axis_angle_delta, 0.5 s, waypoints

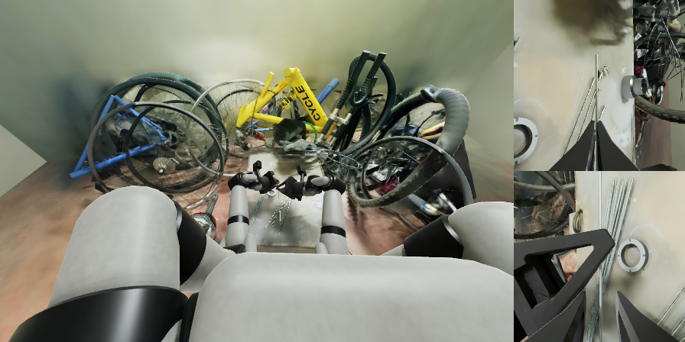R 521 -33 345, 44 66 -61, -1 -68 -74, 23. L 568 -24 340, 51 -69 -51, -1 -60 80, 2. Base. Camera 66 64 935, 69 1 -72, 3 -100 0

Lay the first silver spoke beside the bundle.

right position: -3.4 -12.2 -2.3; rotation: -1.00 0.01 0.01 27.9; gripper: 2.4
left position: 2.9 5.9 -1.5; rotation: 0.93 -0.13 -0.33 31.8; gripper: 0.0
